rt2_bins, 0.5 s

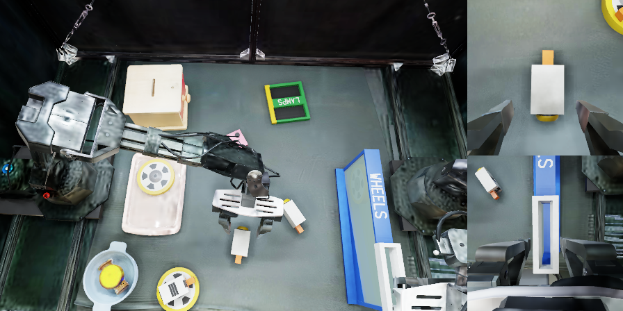R -209 -277 218, 33 3 -94, 0 -100 -3, 35. L -117 13 65, -41 4 -91, 10 99 -1, 61. Camera -201 28 784, 36 2 -93, 4 -100 -1

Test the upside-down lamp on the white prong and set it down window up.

0 128 128 128 128 128 128 113 125 128 114 128 128 128 14
